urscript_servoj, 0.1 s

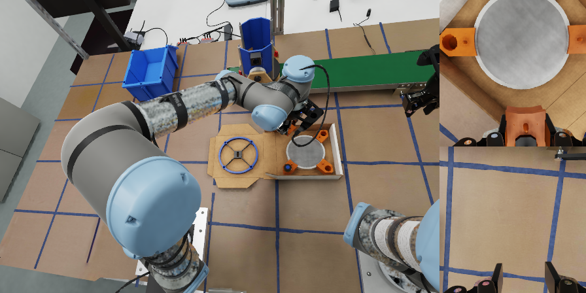R joints 65 -99 121 -112 -88 -31, 417 -416 178, 0 0 -100, 12 -99 0, 47. L joints -124 -111 -103 -56 92 100, 414 -50 98, -1 1 -100, -73 69 1, 39. Camera -2 2 859, 40 24 -89, 9 -97 -22
servoj([1.1268, -1.7340, 2.1185, -1.9558, -1.5317, -0.5478]) # right
rq_move(120) # right
servoj([-2.1696, -1.9443, -1.7924, -0.9757, 1.6134, 1.7403]) # left
rq_move(142) # left

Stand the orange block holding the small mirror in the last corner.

rq_move(119) # right
servoj([-2.1694, -1.9499, -1.8013, -0.9611, 1.6114, 1.7416]) # left
rq_move(254) # left
